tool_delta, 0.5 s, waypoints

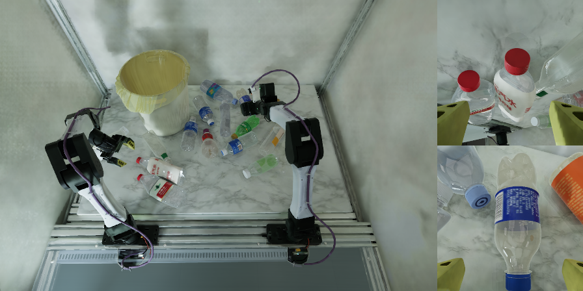R 167 879 740, -25 71 66, 94 -1 35, 77. L -364 867 462, 49 87 -2, 34 -17 93, 63. Camera 963, 1 86 51, 100 -1 0

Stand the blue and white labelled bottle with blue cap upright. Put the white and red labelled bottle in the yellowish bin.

R495505544500494501508 L510514540507509496494
